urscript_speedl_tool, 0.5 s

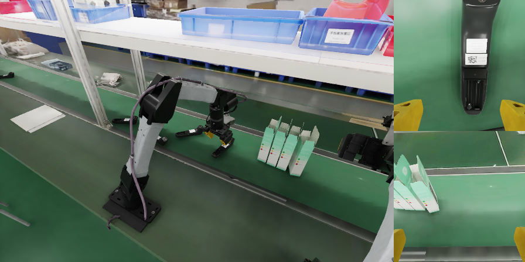R 432 330 339, 39 55 74, 88 2 -48, 94. L 97 563 678, 11 99 12, 74 0 -67, 66. Camera 636, 0 61 80, 100 0 0

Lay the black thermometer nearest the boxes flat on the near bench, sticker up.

speedl(in_tool([0.000, 0.000, 0.000, 0.00, 0.00, 0.00]), a=5) # right
rq_move(0) # right
speedl(in_tool([0.009, 0.006, 0.008, -0.01, -0.03, 0.01]), a=5) # left
rq_move(77) # left
